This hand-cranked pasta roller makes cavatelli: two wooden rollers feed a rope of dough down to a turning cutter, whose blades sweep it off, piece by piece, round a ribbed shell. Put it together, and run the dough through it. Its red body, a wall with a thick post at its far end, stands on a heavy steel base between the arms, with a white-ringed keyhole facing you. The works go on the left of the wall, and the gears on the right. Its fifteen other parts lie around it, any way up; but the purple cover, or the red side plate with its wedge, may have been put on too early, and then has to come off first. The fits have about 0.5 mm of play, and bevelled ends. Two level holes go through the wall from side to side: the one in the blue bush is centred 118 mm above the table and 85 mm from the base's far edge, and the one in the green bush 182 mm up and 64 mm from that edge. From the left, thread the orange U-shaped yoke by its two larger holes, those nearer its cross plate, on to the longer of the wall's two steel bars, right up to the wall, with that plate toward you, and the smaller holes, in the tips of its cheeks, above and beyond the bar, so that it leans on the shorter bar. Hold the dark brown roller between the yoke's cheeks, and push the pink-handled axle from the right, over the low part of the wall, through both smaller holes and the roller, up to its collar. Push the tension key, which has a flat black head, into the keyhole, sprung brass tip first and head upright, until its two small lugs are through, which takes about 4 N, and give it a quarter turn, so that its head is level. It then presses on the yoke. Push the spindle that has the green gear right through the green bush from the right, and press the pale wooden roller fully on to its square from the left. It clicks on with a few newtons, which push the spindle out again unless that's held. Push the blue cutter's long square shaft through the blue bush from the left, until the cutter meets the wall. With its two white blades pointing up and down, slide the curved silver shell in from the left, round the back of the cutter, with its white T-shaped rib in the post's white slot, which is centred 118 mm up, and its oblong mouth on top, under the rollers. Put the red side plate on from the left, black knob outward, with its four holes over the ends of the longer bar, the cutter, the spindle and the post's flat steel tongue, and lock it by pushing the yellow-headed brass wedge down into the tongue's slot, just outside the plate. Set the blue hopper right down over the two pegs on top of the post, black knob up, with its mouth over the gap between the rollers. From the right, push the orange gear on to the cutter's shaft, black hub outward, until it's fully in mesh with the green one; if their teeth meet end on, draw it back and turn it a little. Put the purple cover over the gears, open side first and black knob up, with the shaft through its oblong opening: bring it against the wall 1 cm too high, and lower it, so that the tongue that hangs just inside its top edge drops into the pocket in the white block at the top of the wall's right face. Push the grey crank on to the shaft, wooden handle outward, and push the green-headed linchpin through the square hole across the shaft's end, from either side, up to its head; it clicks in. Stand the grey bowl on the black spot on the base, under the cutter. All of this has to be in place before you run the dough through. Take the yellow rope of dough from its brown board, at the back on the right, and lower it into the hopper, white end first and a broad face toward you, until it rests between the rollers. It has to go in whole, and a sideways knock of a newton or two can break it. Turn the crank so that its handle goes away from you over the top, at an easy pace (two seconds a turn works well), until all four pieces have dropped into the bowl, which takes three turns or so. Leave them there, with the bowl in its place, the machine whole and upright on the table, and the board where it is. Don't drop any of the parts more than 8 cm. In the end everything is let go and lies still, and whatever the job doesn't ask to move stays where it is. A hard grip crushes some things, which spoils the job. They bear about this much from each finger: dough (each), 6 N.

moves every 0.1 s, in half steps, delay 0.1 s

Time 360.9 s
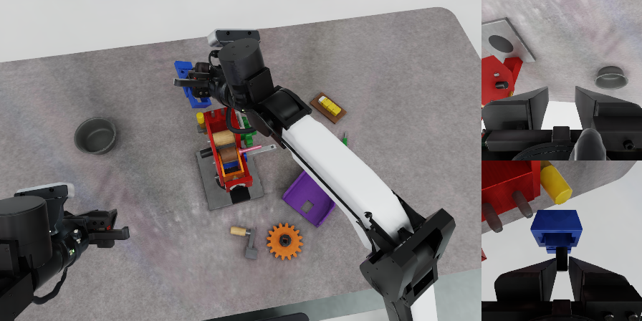C568 R472631350436546562425446463014 L440642283512580559401514502030

R471456467500488511490
R474458469502488510490
R474458468502488510490
R473458466502488510490
R474458468502488510490
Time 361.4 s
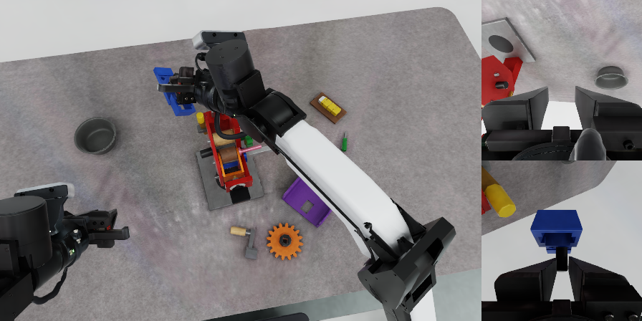C568 R465626343429544555431440459014 L440642283512580559401513502030

R479462474502490510490
R486466482503492507490
R489468483502492506490
R489468483503492507490
R486472482503492507490
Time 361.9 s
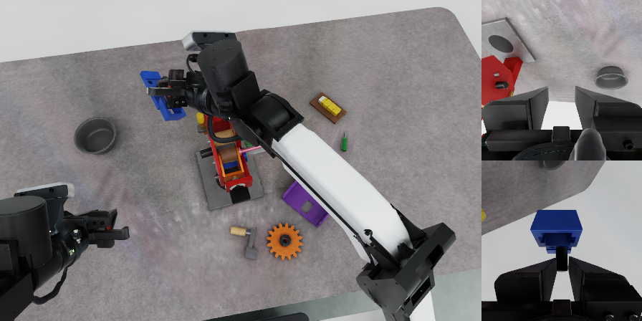C568 R462622339425542551435437457014 L440642283512580559401513502030

R486474482502492506490
R487470484505492507490
R491472489504494505490
R495478493504496505490
R496478495504496505490
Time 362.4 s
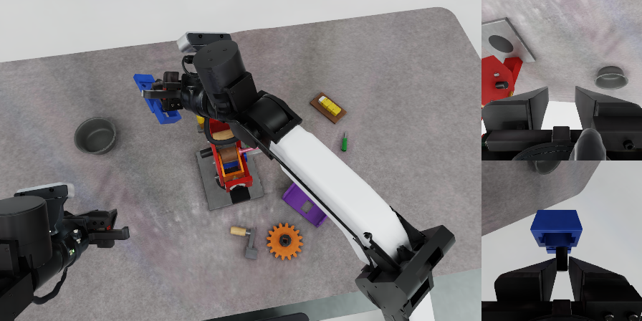C568 R460621336423542548437436455014 L440642283512580559401513502030

R496482495504496505490
R496480495504498505490
R496480495504498505490
R497480497504498505490
R499484498
